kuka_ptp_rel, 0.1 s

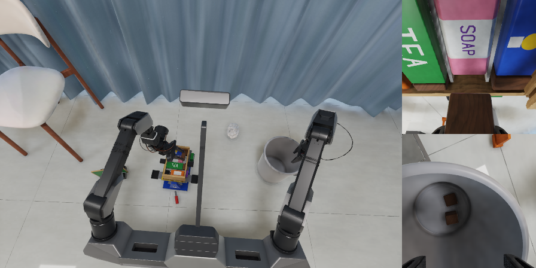R joints -32 126 -95 41 28 83, 336 -491 286, -9 26 -96, -90 39 19, 65. L joints -14 137 -73 -18 -40 -102, 341 98 200, -3 -76 -65, 100 -5 1, 36. Camera -122 -13 1284, 49 1 -87, 6 -100 2

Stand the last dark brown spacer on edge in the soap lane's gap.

R: GRIP(65.5)
L: PTP_REL {A1 0.01, A2 0.01, A3 0.07, A4 -0.10, A5 0.02, A6 0.01}
L: GRIP(0.0)
